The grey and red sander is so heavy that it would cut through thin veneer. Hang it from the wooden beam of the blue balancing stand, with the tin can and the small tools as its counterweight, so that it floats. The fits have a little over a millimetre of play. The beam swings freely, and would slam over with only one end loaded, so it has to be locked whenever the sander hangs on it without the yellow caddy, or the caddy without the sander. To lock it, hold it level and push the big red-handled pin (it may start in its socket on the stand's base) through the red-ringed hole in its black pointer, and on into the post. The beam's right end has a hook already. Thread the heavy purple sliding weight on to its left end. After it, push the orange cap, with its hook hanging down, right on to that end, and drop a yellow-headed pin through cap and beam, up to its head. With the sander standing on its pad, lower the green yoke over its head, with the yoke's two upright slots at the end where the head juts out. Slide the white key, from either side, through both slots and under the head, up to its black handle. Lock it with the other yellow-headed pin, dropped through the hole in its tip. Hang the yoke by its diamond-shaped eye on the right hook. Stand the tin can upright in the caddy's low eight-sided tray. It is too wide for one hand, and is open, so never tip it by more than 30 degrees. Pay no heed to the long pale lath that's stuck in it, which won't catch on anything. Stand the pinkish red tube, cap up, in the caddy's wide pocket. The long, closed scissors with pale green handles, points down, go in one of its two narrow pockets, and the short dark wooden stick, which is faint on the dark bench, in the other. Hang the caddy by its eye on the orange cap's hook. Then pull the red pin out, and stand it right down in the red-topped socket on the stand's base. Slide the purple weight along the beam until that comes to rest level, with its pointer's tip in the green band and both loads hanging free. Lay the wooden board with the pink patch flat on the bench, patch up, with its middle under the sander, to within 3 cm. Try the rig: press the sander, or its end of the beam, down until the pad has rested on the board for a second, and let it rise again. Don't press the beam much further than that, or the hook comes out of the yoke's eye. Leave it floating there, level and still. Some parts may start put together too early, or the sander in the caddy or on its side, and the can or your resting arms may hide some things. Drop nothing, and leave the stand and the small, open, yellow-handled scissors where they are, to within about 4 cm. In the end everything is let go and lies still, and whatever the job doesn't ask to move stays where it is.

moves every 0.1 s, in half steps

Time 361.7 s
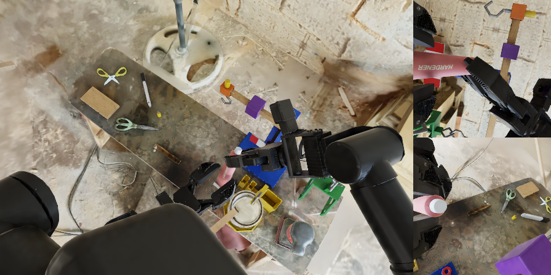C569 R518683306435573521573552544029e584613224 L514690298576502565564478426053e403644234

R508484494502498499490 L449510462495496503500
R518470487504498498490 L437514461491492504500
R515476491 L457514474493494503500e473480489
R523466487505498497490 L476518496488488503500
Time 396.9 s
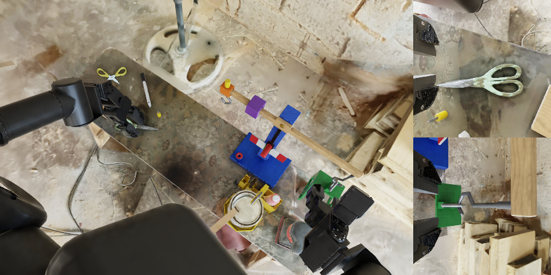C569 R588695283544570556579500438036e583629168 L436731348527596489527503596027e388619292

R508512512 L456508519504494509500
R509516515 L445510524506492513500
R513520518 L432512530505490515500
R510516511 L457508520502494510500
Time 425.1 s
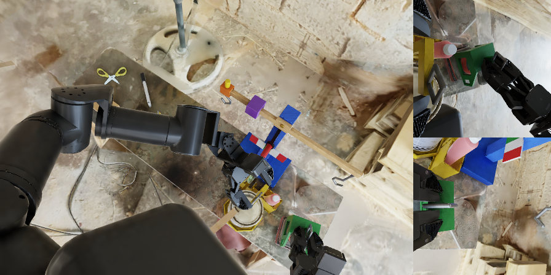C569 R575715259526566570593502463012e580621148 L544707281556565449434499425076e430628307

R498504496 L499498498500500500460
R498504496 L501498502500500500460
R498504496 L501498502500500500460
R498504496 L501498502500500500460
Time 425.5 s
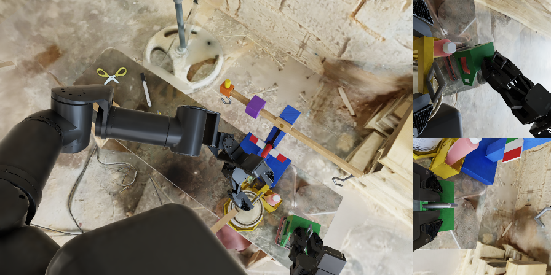C569 R575715259526566570593502463012e580621148 L544707280556565449434499425072e430628307

R498504496 L501488502
R498504496 L501478502
R498504496 L504462503
R498504496 L512446501
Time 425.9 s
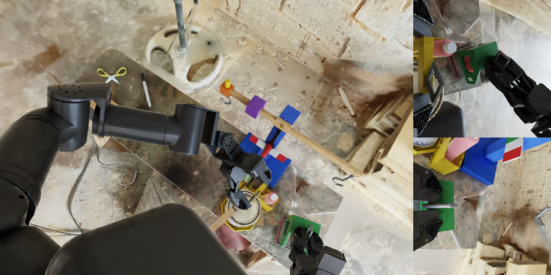C569 R575715259526566570593502463012e580621148 L541706281555567450434497425072e429627308

R498504496 L518436500499502494490
R498504496 L518436500498502492490
R498504496 L503450507499500494490
R498504496 L493462512
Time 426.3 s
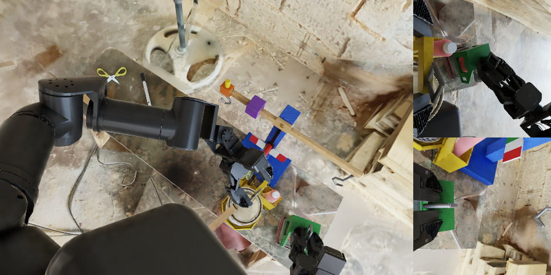C569 R575715259526566570593502463012e580621148 L541699282555567450434498424072e426624310

R498504496 L481470520497498495490
R498504496 L472472524497498495490
R498504496 L460474528499496494490
R498504496 L452474529499496494490
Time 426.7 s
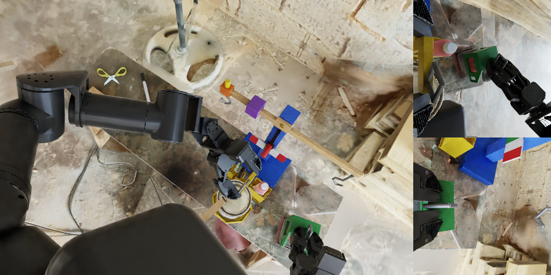C569 R575715259526566570593502463012e580621148 L532698288557567452437498423072e417620310

R498504496 L449474533497496495490
R498504496 L449474533498496496490e452462505
R498504496 L468476522e467470505
R498504496 L468476522500498496490
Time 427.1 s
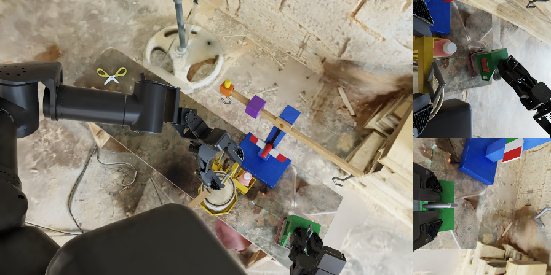C569 R575715259526566570593502463012e580621148 L520697295558567454439498420072e408615310

R499504498 L461472525499498494490
R498504496 L466478522497498495490
R498504496 L465482525498496496490
R498504496 L461476529499496494490
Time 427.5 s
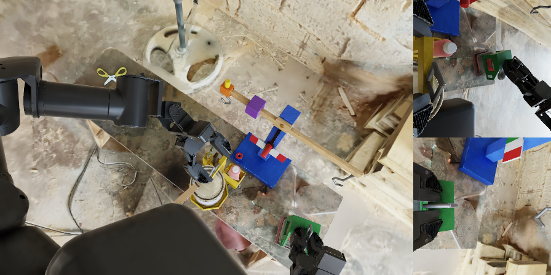C569 R575715259526566570593502463012e580621148 L511696300560566455441498419072e401610309

R499504498 L466478527
R499504498 L467480533500496496490
R498504496 L464476537497496495490
R498504496 L475482532
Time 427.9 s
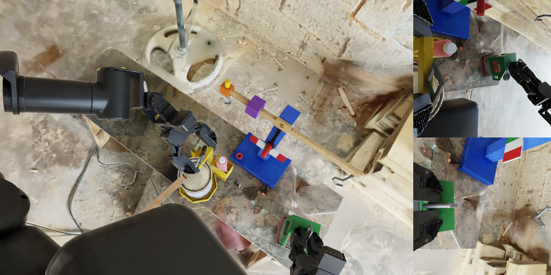C569 R575715259526566570593502463012e580621148 L503695305561566456443498418072e396606308

R498504496 L486484540501494497490
R499504498 L490476544499496494490
R499504498 L491476566500494496490
R498504496 L498480576503492496490
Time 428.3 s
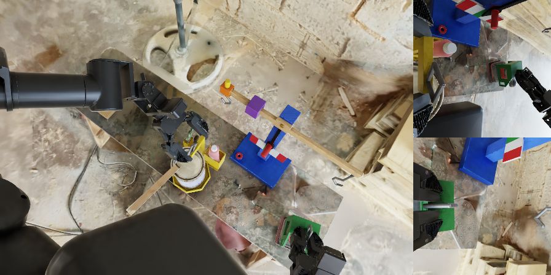C569 R575715259526566570593502463012e580621148 L497695314562567458447497416072e394605307

R498504496 L517474578501494493490
R498504496 L531470576500494491490e532502521
R499504498 L531474556501496493490e526498519
R499504498 L526476556502498495490
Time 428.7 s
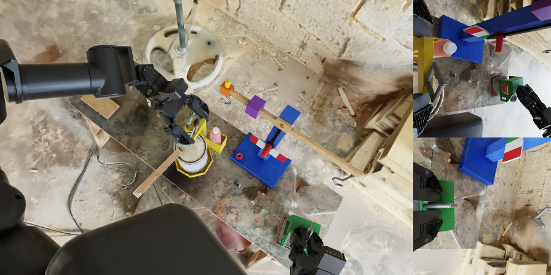C569 R575715259526566570593502463012e580621148 L498694329564566462450498413072e399606310

R498504496 L528476564500496496490
R498504496 L529476557502496495490
R499504498 L531470563501496493490
R499504498 L531472567501496493490
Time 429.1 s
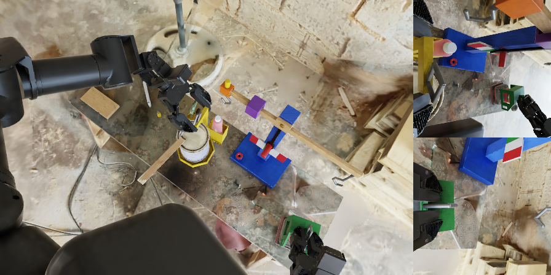C569 R575715259526566570593502463012e580621148 L500694339565567463453497412072e405608312

R498504496 L530474559501494493490
R498504496 L531470561501494493490
R499504498 L531470567501496493490
R499504498 L532470573504496494490
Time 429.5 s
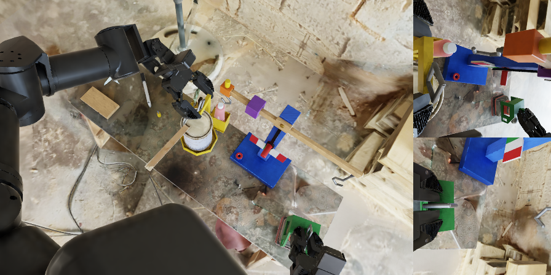C569 R575715259526566570593502463012e580621148 L503693351566567465456497410072e413611315

R498504496 L531468567504496494490
R498504496 L525472539501498493490
R499504498 L523474531501498493490
R499504498 L522476534502498495490
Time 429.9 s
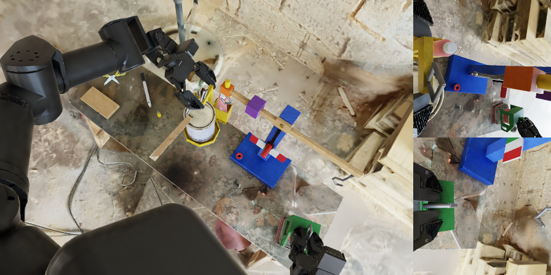C569 R575715259526566570593502463012e580621148 L505693358567567467457497410072e420612316

R498504496 L523474529502498495490
R498504496 L527472520501498493490
R499504498 L528478513501498493490
R499504498 L532480507501500493490
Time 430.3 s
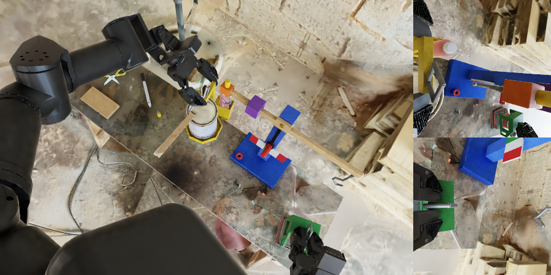C569 R575715259526566570593502463012e580621148 L507693360567567467459497409072e423613316

R498504496 L532478503501500493490
R498504496 L529478502502500495490
R499504498 L525478502502500495490
R499504498 L521478501502500495490
